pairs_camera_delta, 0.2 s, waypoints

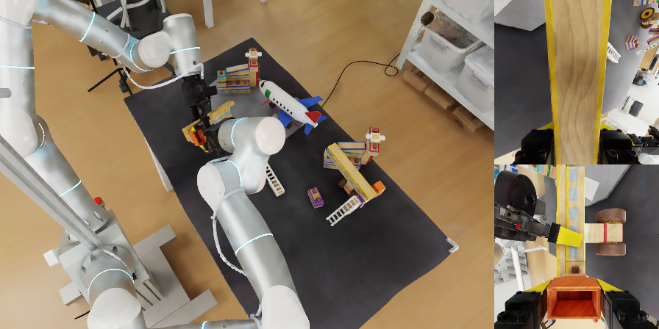R -163 -92 1287, -60 -5 80, 39 85 35, 52. L -158 -128 1370, 20 96 22, 60 5 -80, 31. Camera 1260, 0 -50 -87

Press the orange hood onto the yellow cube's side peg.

R: position x=+4 y=-6 z=+14 rotation rx=-0.3 ry=+0.0 rz=-0.2 grip=-41 | L: position x=+0 y=+0 z=+0 rotation rx=-0.2 ry=-0.2 rz=+0.1 grip=-31
